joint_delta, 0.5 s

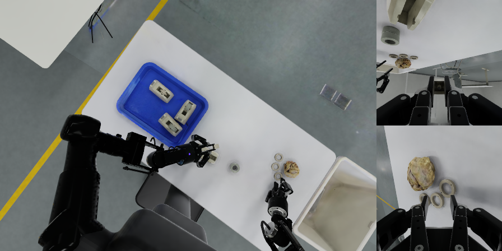R joints 34 -36 -12 71 22 -22 26, 352 -330 57, 66 -2 -75, -75 5 -66, 39. L joints -38 24 5 -95 121 5 27, 310 32 150, 57 -58 -58, 71 71 -1, 17. Camera 306 148 1003, 3 2 -100, 56 -83 0

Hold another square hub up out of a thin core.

R531420502632498442505501 L500500500500500500500494
